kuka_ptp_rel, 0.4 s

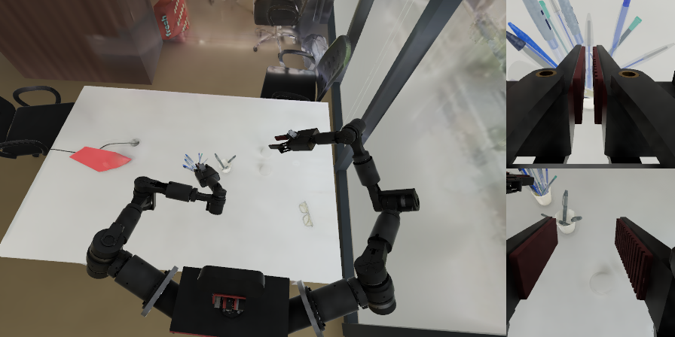R joints -37 47 85 -90 83 84 -17, 609 -88 362, 31 68 -67, 91 -43 -1, 47. L joints 24 74 -15 -89 -24 114 -121, 578 298 123, 64 48 -60, 58 -81 -4, 5. Camera -91 -42 1367, 48 3 -88, 10 -99 2

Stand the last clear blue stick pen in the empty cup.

R: GRIP(49.1)
L: PTP_REL {A1 0.01, A2 0.67, A3 0.42, A4 0.39, A5 0.15, A6 0.16, A7 -0.15}
L: GRIP(16.0)
